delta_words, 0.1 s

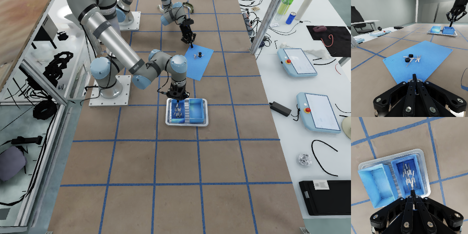R 16 914 612, -1 100 0, -97 -1 26, 3. L 127 977 1155, 36 56 -75, -90 0 -43, 0. Camera 993, 0 88 48, 100 0 0

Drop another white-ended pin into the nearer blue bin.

R left 1 down 1 near 1 tipaway 0 close 3
